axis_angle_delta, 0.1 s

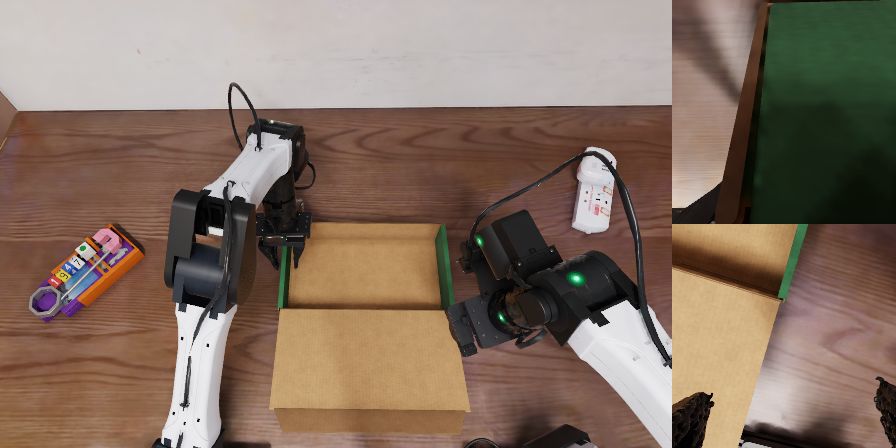R 199 -172 156, 19 6 -98, 31 -95 1, 92. L 351 139 39, -44 -2 -90, -2 -100 3, 30. Camera -13 41 818, 50 1 -87, 0 -100 -1

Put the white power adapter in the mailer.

right position: 4.7 -4.2 0.5; rotation: 0.02 -0.98 -0.20 5.1; gripper: 9.3
left position: 1.6 0.3 4.5; rotation: -0.19 -0.98 -0.03 9.3; gripper: 3.0
